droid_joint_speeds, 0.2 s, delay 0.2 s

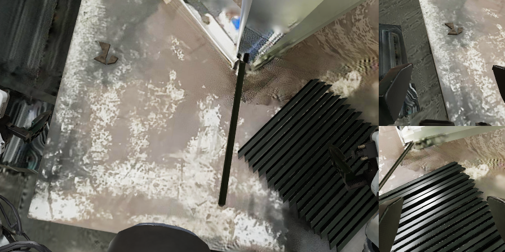R joints -31 -46 -29 -21 -9 77 81, 307 -266 168, 71 36 -61, 42 -91 -5, 82. L joints -23 55 38 -23 -4 82 -67, 291 297 162, 76 -26 -59, -30 -95 3, 82. Camera 98 -15 934, 25 4 -97, 15 -99 0

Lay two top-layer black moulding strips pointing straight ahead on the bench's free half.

[-0.38, 0.59, 0.47, -0.01, -0.42, 0.68, -0.76, 0.37, 0.00, 0.00, 0.00, 0.00, 0.00, 0.00, 0.00, 0.00]
